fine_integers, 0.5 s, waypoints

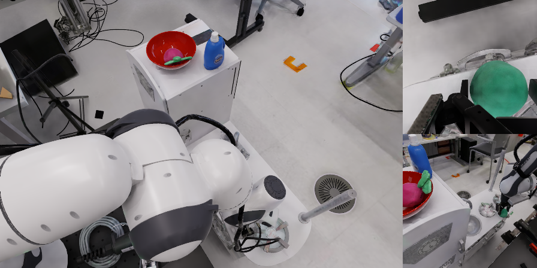R 495 -119 32, -26 4 -96, 17 98 0, 73. Camera 308 -209 1034, 25 41 -88, 85 -52 0
49502,-11893,3161,-2496,-28653,-308,7289

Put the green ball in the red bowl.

49588,-11938,3017,-2509,-28672,-293,1634
